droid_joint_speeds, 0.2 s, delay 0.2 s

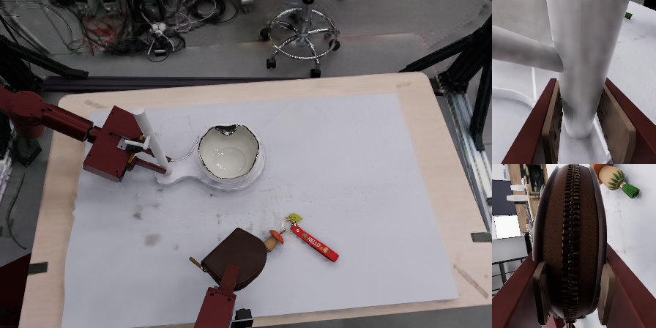R joints 144 -60 -128 -88 69 26 53, 417 -152 113, 63 66 -41, -29 -29 -91, 18. L joints 45 69 -28 -78 59 8 -85, 394 137 50, 65 -63 -43, -69 -72 1, 20. Camera 398 -234 736, 21 37 -90, 88 -48 1

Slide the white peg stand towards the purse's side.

[0.00, 0.00, 0.00, 0.00, 0.00, 0.00, 0.00, 0.95, 0.16, 0.05, -0.18, -0.04, -0.24, -0.08, 0.41, 0.88]
